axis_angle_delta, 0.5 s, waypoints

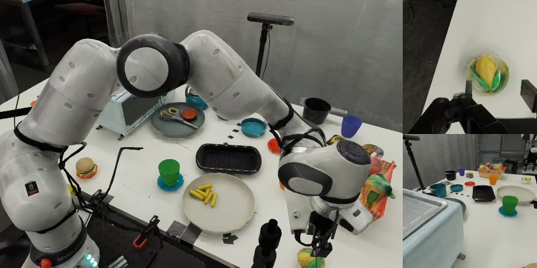R 342 -545 122, 0 2 -100, 92 40 0, 61. Camera -200 -504 891, 67 37 -64, 49 -87 0

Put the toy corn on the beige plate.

position: -0.6 -0.7 -5.6; rotation: -0.05 0.00 1.00 12.3; gripper: 6.2
